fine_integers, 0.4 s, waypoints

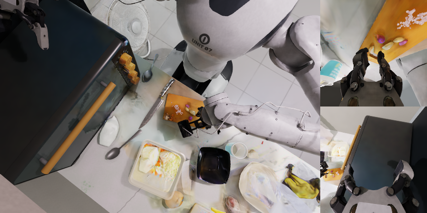R 456 -347 433, 80 20 -56, 26 -97 2, 120. L 278 165 43, 1 0 -100, -57 -82 0, 25. Camera 448 53 771, -15 -10 -98, -56 83 0
45556,-34655,43350,-26665,-3674,-14126,12020,27834,16497,4263,29956,-9396,106,2452

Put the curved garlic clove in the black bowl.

45556,-34655,43350,-26665,-3674,-14126,12020,27954,16637,2188,29994,-9463,128,2344
